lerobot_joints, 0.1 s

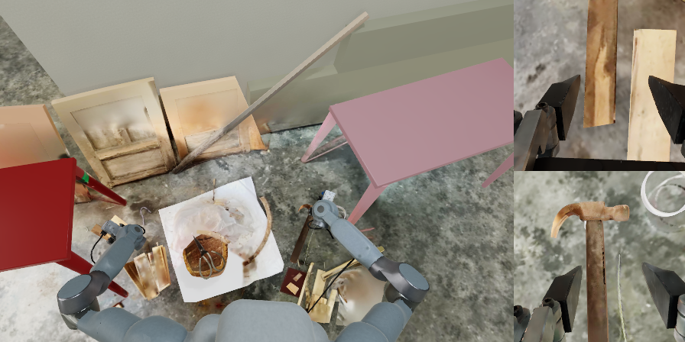R joints -17 49 -40 80 120 -25 62, 543 -258 158, 27 -10 -96, -34 -94 0, 51. L joints 33 -31 39 -59 -126 -10 -44, 423 684 96, 22 58 -78, 92 -40 -4, 55. Camera 67 22 1544, 44 1 -90, 5 -100 2
{"right_j1.pos": -16.8, "right_j2.pos": 49.5, "right_j3.pos": -39.6, "right_j4.pos": 79.7, "right_j5.pos": 120.3, "right_j6.pos": -24.7, "right_j7.pos": 61.9, "right_grip.pos": 51, "left_j1.pos": 32.9, "left_j2.pos": -30.6, "left_j3.pos": 39.3, "left_j4.pos": -59.0, "left_j5.pos": -126.0, "left_j6.pos": -9.7, "left_j7.pos": -44.2, "left_grip.pos": 54}

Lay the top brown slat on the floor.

{"done": true}
